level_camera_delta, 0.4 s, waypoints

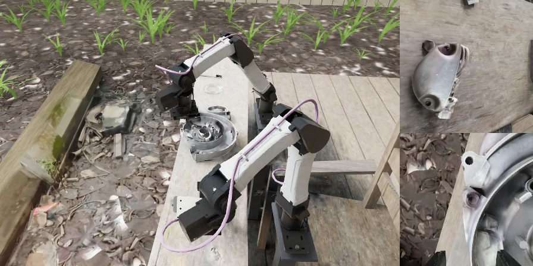R -70 788 1096, -7 93 35, 98 0 20, 29. L 11 753 625, -23 72 66, 2 -67 74, 87. Camera 894, 0 61 79, 100 0 0

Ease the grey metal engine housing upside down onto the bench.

R502564513502507499499 L500500500500500500499
